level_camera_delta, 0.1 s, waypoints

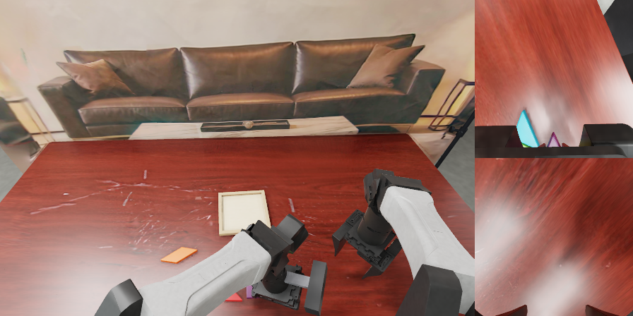R 266 615 283, 7 100 3, 64 -2 -77, 71. L 61 651 233, 29 95 -6, -37 6 -93, 18. Camera 702, -1 68 73, 100 1 0

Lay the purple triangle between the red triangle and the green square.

R500500500500501500499 L500502501499502501486
